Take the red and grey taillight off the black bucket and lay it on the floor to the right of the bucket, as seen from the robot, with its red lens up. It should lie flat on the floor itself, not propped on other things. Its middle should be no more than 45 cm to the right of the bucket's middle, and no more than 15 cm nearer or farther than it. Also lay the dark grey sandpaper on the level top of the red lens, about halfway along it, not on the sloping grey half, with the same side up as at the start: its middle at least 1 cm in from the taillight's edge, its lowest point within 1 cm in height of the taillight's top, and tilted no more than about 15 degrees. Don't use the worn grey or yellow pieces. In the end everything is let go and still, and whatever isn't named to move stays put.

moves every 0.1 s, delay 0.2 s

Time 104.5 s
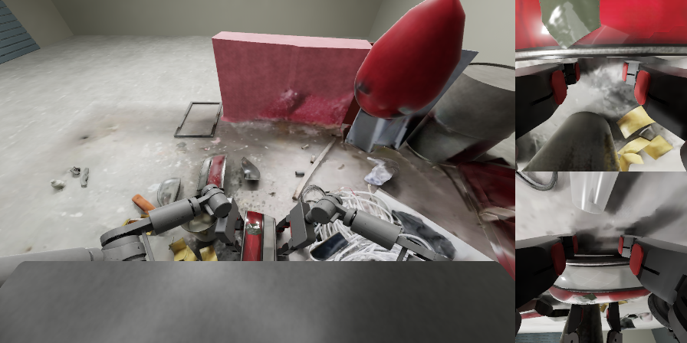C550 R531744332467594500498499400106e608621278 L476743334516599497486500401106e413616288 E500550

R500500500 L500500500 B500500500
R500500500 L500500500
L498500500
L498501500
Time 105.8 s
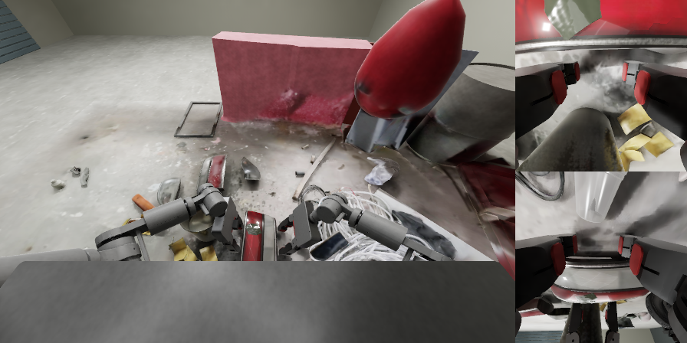C550 R535742332466594500499500400106e612621277 L474741335517599498485500401106e409617288 E500550

R503455499 L499455500
R505452500 L501451499e499497504
R504450500 L503450499e502495505
R502453501e500496507 L503454499
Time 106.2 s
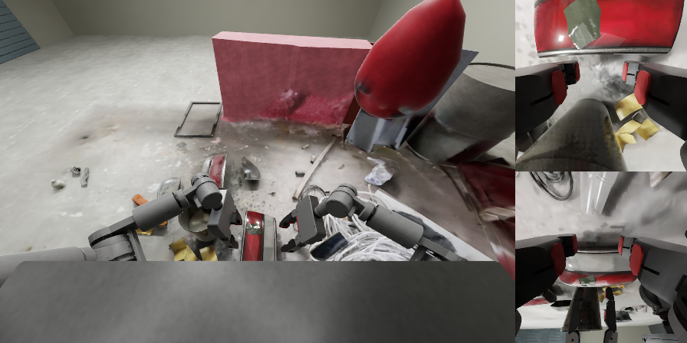C550 R536725331466594500499499400106e617620278 L473725334517598497485500401106e406616289 E500550

R501458500e497496507 L504459500
R501477500 L502478500
R501495500 L500495500
hold
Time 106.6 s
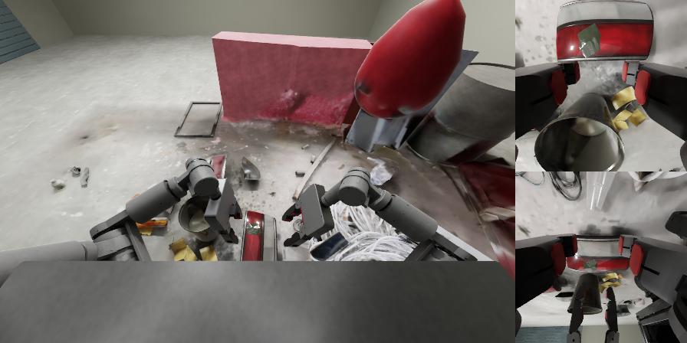C550 R536706332466594500498500400106e619617281 L475706335517598498485500401106e407614292 E500550

hold
hold
hold
hold
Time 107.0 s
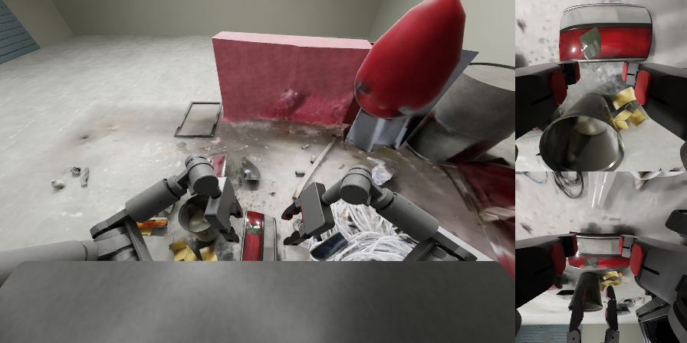C550 R536705332466594501499500400106e619617282 L476705335517598498485500401106e407613292 E500550

hold
hold
hold
hold
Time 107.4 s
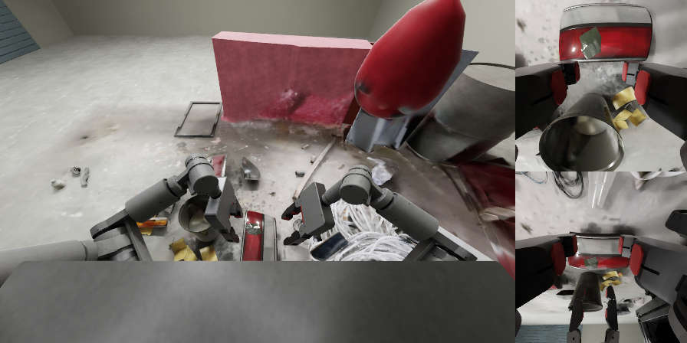C550 R536705332466594501499500400106e619617282 L476705335517598498486500401106e407613292 E500550

hold
hold
hold
hold
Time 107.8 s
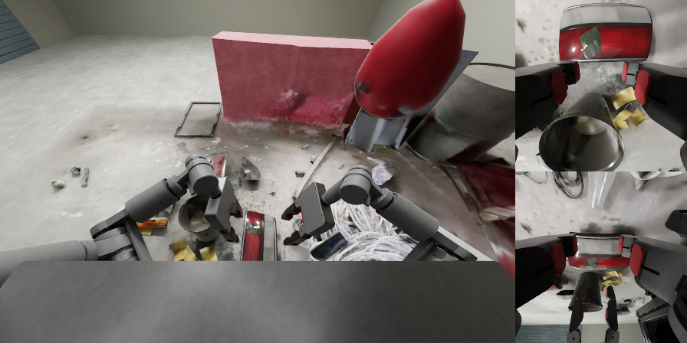C550 R536705332466594501499500400106e619617282 L476705335517598498486500401106e407613292 E500550

done
